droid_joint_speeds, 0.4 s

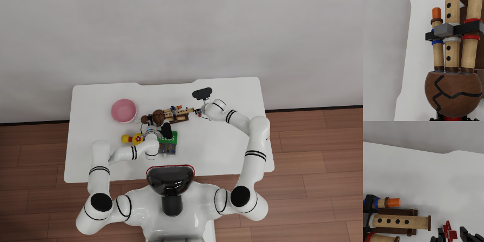R joints 65 83 -154 -64 -104 -46 217, 472 -165 106, 32 9 -94, 26 -97 -1, 30. L joints -52 -108 157 81 -5 -74 -17, 444 120 89, 70 10 -71, -70 -10 -70, 30. Camera 42 -31 1300, 30 -2 -95, -6 -100 0

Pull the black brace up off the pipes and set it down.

[0.12, -0.19, 0.02, -0.38, -0.05, -0.19, 0.33, 0.53, 0.00, 0.00, 0.00, 0.00, 0.00, 0.00, 0.00, 1.00]
